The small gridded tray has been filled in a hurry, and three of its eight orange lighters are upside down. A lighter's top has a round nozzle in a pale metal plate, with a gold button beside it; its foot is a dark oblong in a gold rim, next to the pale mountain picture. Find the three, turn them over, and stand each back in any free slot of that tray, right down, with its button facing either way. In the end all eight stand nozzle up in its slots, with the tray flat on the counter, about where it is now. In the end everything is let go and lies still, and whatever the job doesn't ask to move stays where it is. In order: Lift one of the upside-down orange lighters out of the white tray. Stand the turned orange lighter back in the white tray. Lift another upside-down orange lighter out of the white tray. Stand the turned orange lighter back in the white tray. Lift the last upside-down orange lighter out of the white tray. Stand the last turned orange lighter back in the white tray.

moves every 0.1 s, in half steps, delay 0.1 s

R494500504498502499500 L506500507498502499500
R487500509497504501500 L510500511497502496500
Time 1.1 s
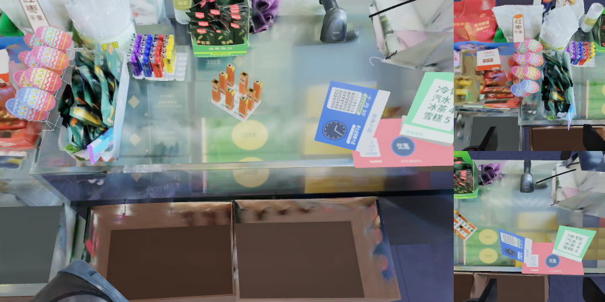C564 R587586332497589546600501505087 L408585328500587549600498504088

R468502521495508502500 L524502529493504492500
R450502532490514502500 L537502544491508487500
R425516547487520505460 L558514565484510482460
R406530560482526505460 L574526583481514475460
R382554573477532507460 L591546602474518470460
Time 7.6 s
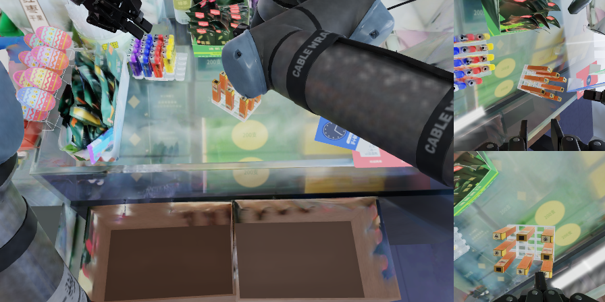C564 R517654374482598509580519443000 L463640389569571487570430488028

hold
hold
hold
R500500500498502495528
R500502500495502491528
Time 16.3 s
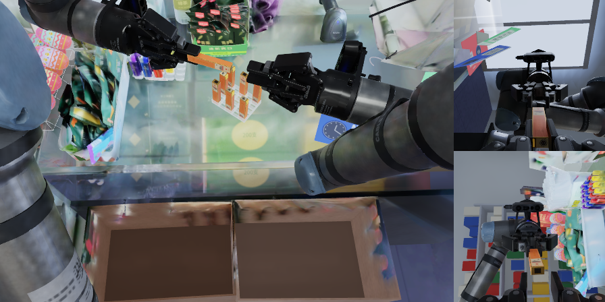C564 R515629355406504534504600498028 L492629363594507466506400496018

R587528494485506466500 L558544507558500584490
R590532496481508460500 L570552511570500601490
R597536496479510455500 L577556514579500614490
R601540496477510450500 L584560519587500625490
R605542496476510447500 L588562524594498634490
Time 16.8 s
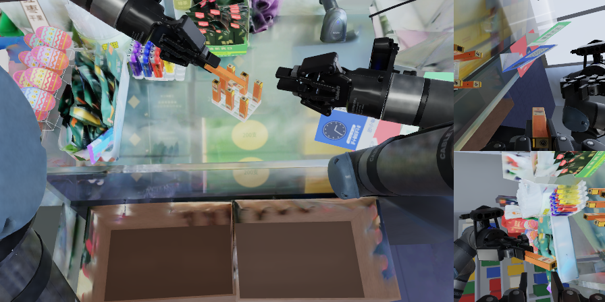C564 R528633354410524537522597489028 L500636363581551472543415470018

R606544494474510446500 L588560528598496636490
R607544493475510444500 L587552532599496632490
R605542494476510447500 L577538534590494615490
R600540494476510447500 L568528529580496597490
R591534494478510452500 L553530525561498573490
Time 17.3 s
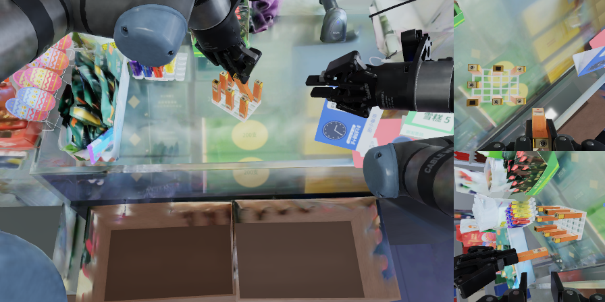C564 R542639354422550537544587476028 L511646365533594501579474444018

R582530494479508455500 L539540520545498554490
R568524496483508461500 L526554521528500535490
R556520498485506466500 L514566522517500521490
R540514499488504474500 L509578524508500511490
R527508499491502481500 L503584526504500506490
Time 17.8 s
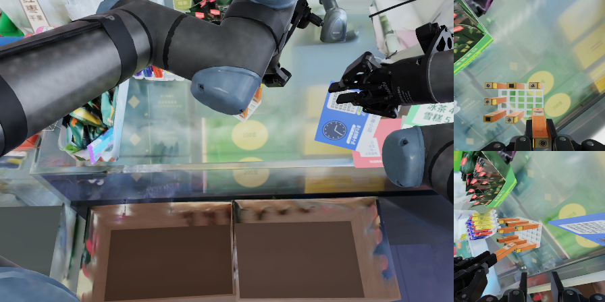C564 R555644354439572533562570465028 L518653369501596528581516443018

R516504499495502487500 L502584525
R507500499497502492500 L501580522
L500568520
L498554514
L498538510
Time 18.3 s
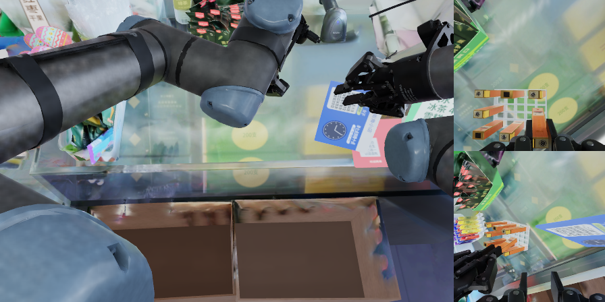C564 R558645353444577532566564462028 L518664372500596529581518444018

L497524505
L498516504
L498510504
L499506502
L499504502
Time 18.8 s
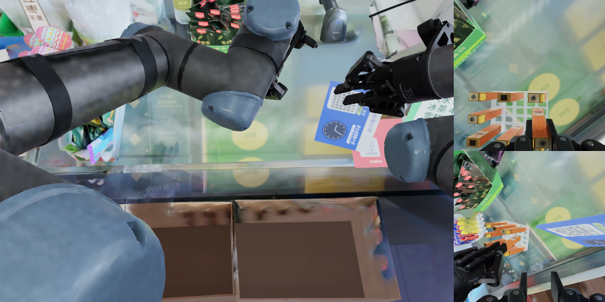C564 R558644353445577532567564461028 L518667373499596529581518443018

hold
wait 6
L501502498
L501506498504498502490
L501510498
L501514498
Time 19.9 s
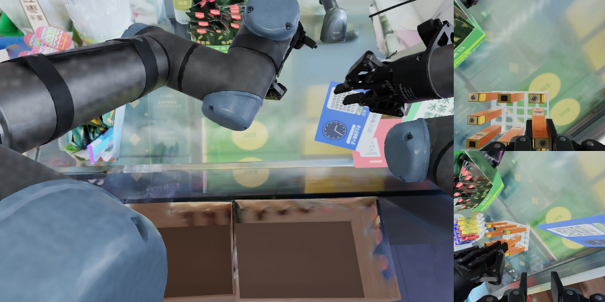C564 R558644354444577532567564462028 L518668373499596530581518444018

L501516498
L499518497
L500516496
L501514494
L502512490
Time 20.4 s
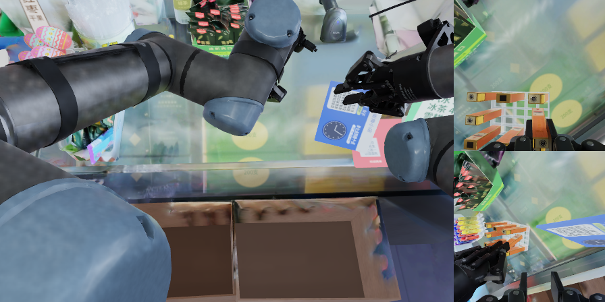C564 R558644354444577532567564462028 L518669373498595531581520444018

L501510489
L501510487
L501508487
L503508488497500501490
L502506490
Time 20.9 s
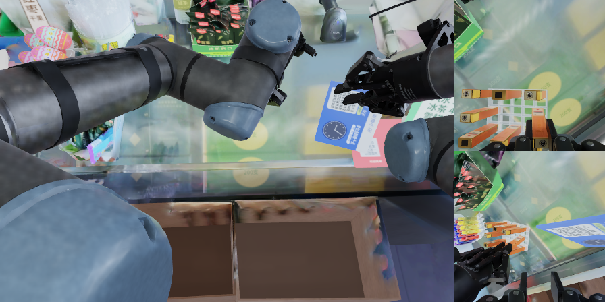C564 R558644354445577532567564462028 L518671372498595531581520444018

L503506495491500500490
L503508499487500500490
L503510504483500499490
L500512509480500500490
L501510507485500500490
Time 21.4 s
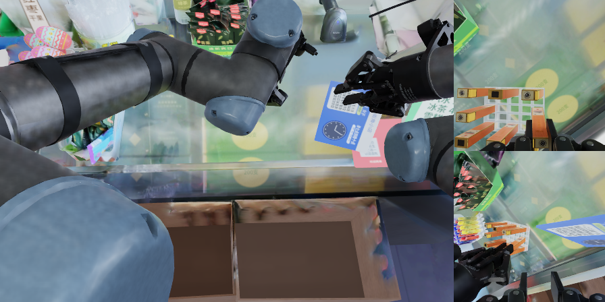C564 R558644354445577532567564462028 L518671371498596526581517444018

L499508506489500499490
L501506503494500499490
L499504502
hold
hold
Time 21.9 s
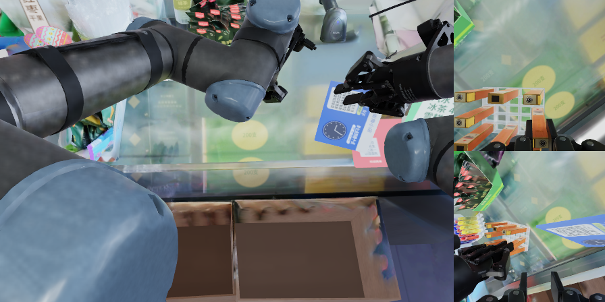C564 R558644354445577532567564462028 L518672372498598521581514443018

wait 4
L501504503496500500490
L501506507491500500490
L501506512484502501490
L501508516477502502490
L502506519473502501490
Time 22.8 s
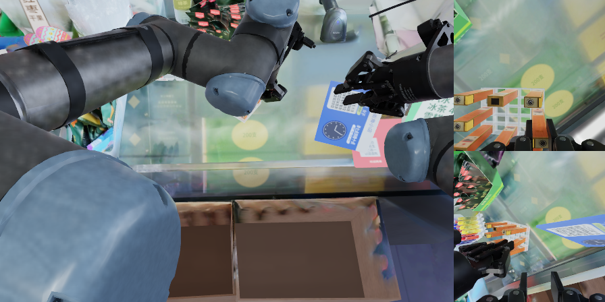C564 R558644353445577532567564462028 L518673373498598518581512442018

L501506521471502502490
L500504518473502501490
L502504514478500501490
L500502509485500500514
L500500504491500500510
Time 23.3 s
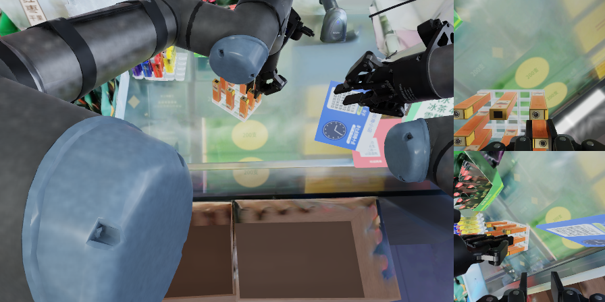C564 R558644353445577532567564462028 L519674376498600504580504440018

L501502503496500500510
L499502502497500501510
L500494500500500500509
L500482500
L497460501
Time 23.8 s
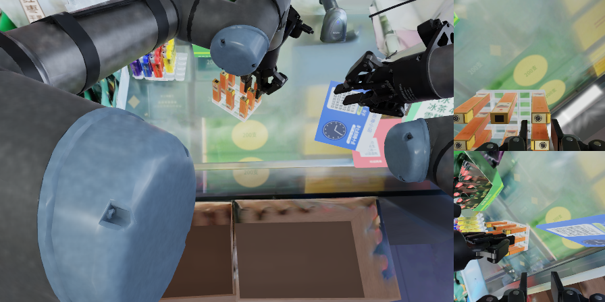C564 R558644353445577532567564462028 L519674376498600501580502440028

L495438502
R491500509497500496500 L470410508498496495500
R482502516494500493500 L446392512496494489500
R454502536489504482500 L407378520491484476500
R431506554482506472500 L373370527486476465500
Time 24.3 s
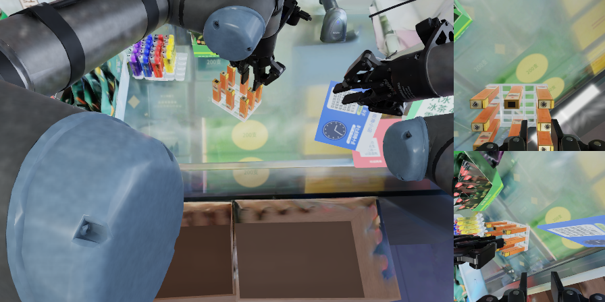C564 R557644354445578531567563461028 L516665377499600500581500441028

R400514577474510461500 L339374533480466449500
R376522595467512452500 L315380537476458438500
R356536609464514446500 L302402540471452429500
R344546617460514439500 L297420542471448425500
R342556616461514438500 L311444540473450426500
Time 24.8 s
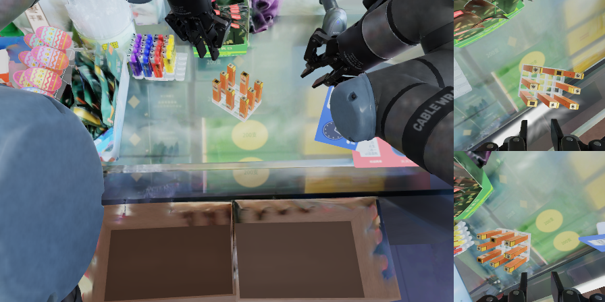C564 R542647366464591521576542450028 L492648382526596490586472458028

R346562613462512440500 L324462537475452431500
R366562598467512447500 L360476530480460444500
R383560585473510454500 L390484524484468455500
R417550560480508467500 L429492515489480471500
R444540540486504478500 L458496509495488482500
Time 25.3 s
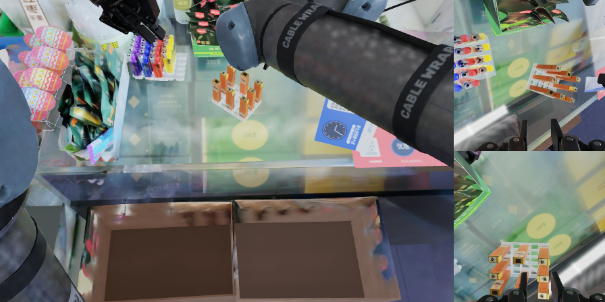C564 R522655381490599506579511440028 L469643387557582488580442481028

R467528522491502487500 L478496505497494492500
R483518512494500493500 L489498504
R490510507 L495498502
R496506503
R497504501
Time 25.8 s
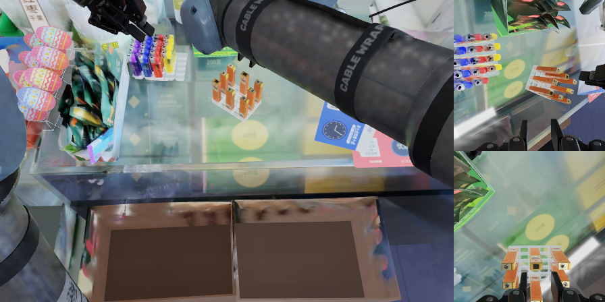C564 R515659386500600500579500439028 L464642388563577489576436487028

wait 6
R500504500
R500510500
R498526499
R498540499
R498554499
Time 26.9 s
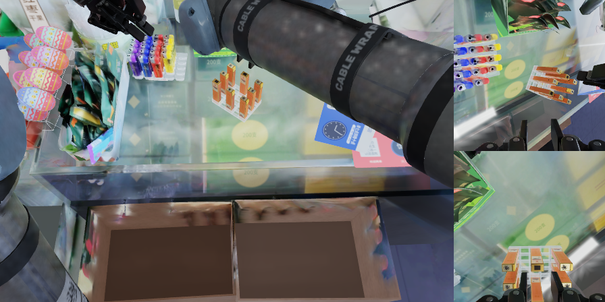C564 R515661386500600500579500439028 L464642389563577489576436487028

R498564499
R500568500
R501568498
R501558498
R501546498
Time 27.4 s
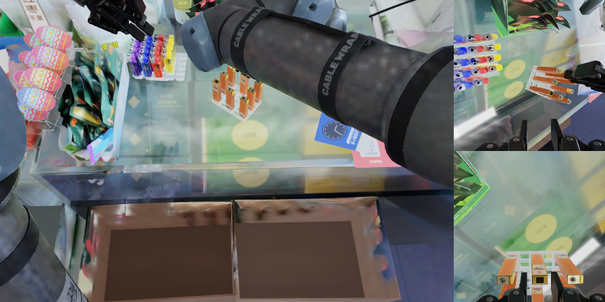C564 R515670386500600500579500439028 L464642388563577489576436487028

R501532498
R500520500
R500510500500500500471
R500504500500500500471
R500502500500500500471
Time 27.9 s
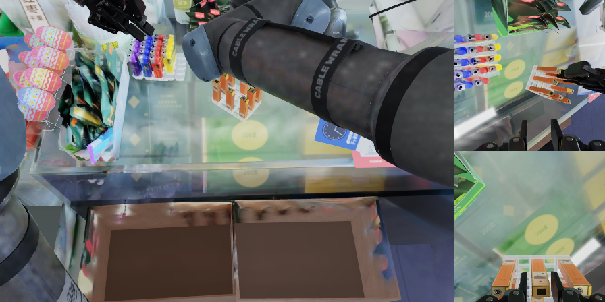C564 R515674386500600500579500439028 L464642388563577489576436487028

hold
R500496500502500501481
R500488500500500500481
R501470498500500500481
R501450498
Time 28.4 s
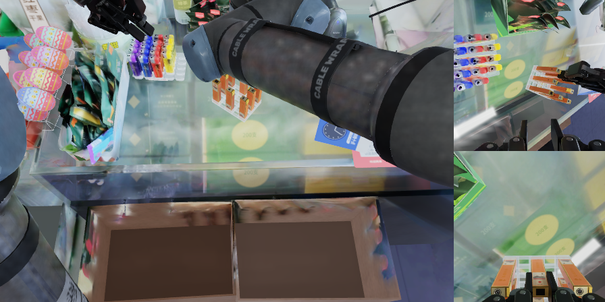C564 R515674386500600500579500439018 L464642388563577489576436487028

R500422500505500504490
R499404502507500510490 L500502500499500497500
R497384501513496524490 L501500498498502490500
R496372500521494536490 L502500496496502485500
R492362489528490553490 L509496491494504475500
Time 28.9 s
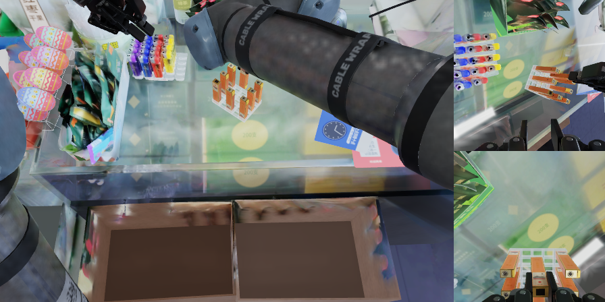C564 R515664386496600502579504439018 L464642388564576489575435487028

R487358481538488566490 L514490484492506465500
R481358465546486581490 L524482472488508455500
R475360451553484591490 L531474462486510445500
R469372435557482600490 L540468452485512438500
R466382422561480606490 L546462444483512432500
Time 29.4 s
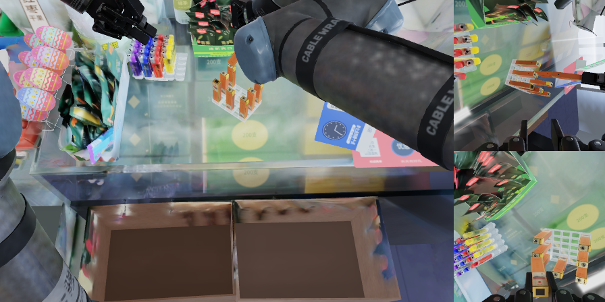C564 R512646384466592517576538446018 L466640385575564484563423488028

R464404412562478608490 L551456438484512431500
R463420403562478608490 L555454435482512430500
R466442398559478605490 L555452435483512432500
R468460394558480602490 L552454436484512435500
R471472396554480593490 L547458442485510442500
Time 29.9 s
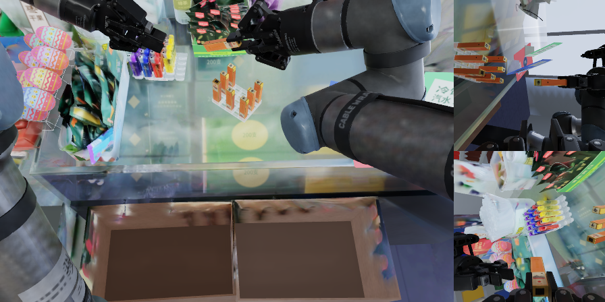C564 R506631373422551535544586473018 L474634375592529472528404493028

R475480398550482587490 L542462447486508449500
R479488408542484575490 L534470461489506462500
R484492420535486563490 L525478470492504470500
R490498436525488545490 L517486482495504482500
R496500456516492527490 L510492489497502488500
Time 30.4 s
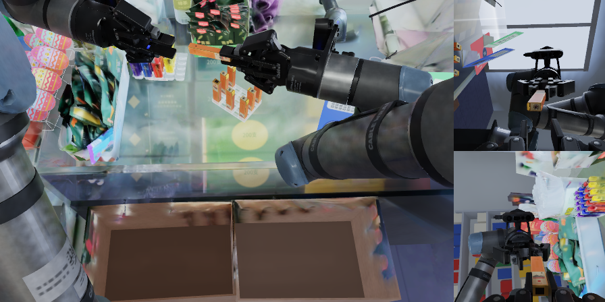C564 R502628363407511536509599494018 L480628368594504468504400499028

R498500475508496515490 L505498494498502495500
R500500487506498507490 L504500497
R500498496
R499498497
hold
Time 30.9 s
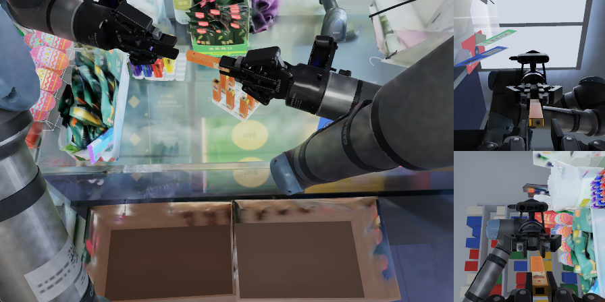C564 R501628358406500534500600500018 L481627367594501467501400500028

hold
hold
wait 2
L508500497
L516500494
L533500487
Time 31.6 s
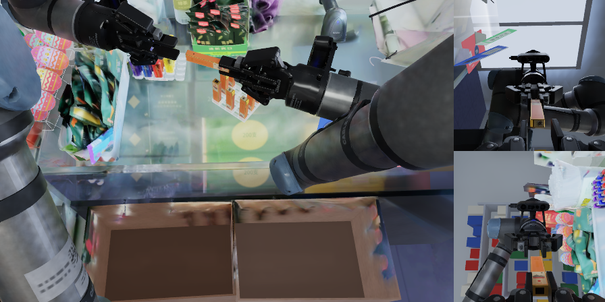C564 R501628358406500534500600500018 L481628367594501466501400500028

L546500482
L554498479
L554498479
L543496485
L530496488
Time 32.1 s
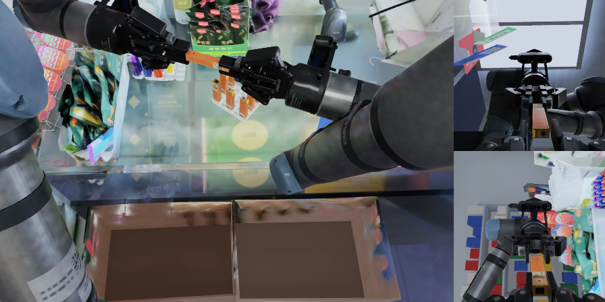C564 R501628358406500534500600500018 L488628364594500466501400500028

L519496493500500500472
L509496495500500500472
L505496498500500500472
hold
R500500500500500500514 L501496498500500500481
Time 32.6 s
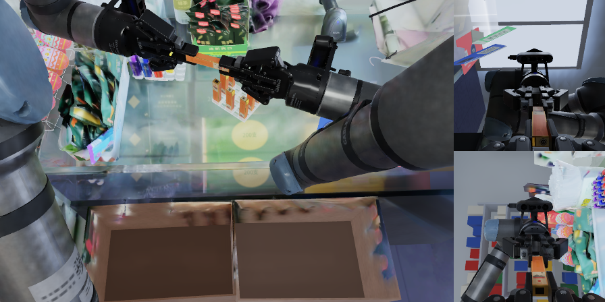C564 R501628358406500534500600500018 L491628363594500466501400500018

R500500500500500500510 L501496498500500500482
R511500496498500499510 L501498498500500500482
R521502492498500499510
R545502484498500499509
R567502478
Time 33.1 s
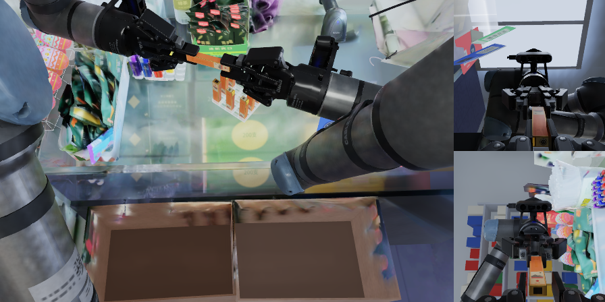C564 R502628358406500534500600500029 L491627363594500466501400500018

R585504474498500495500 L502504505505500504490
R597508472495502491500 L505508509508500511490
R593512480492504483500 L512518517518500524490
R586518485490504478500 L520526523527502537490
R583524492487506472500 L529536533539502554490
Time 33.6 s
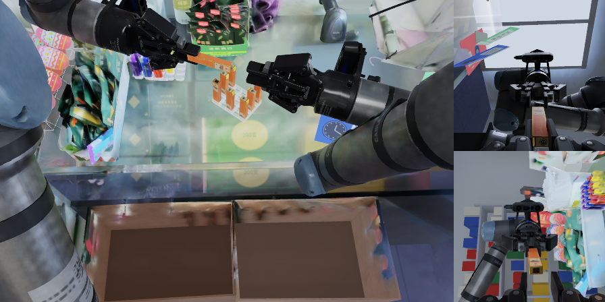C564 R514629355406504535504600498028 L491628364594506466505400497018

R580528498483506466500 L535544543548504567490
R583534501481508460500 L542550553559504581490
R587538503479510455500 L546554561566504590490
R591542503477510450500 L550558568572504597490
R596544503476510447500 L550558572576502602490
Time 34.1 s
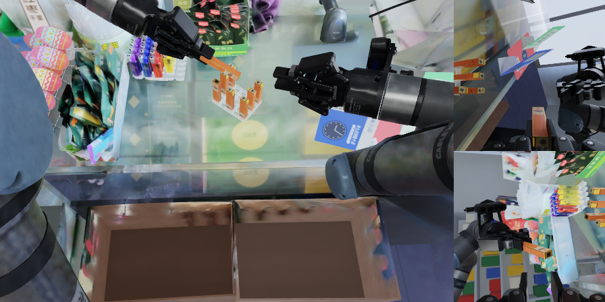C564 R527633355410524537522597490028 L497636369583546469538412472018

R597544501474510446500 L549554574575502599490
R597544501474510446500 L547550575572500596490
R593544499474510446500 L541544568567500584490
R590542500475510449500 L537540562558500575490
R581536500476510451500 L533542548545500559490
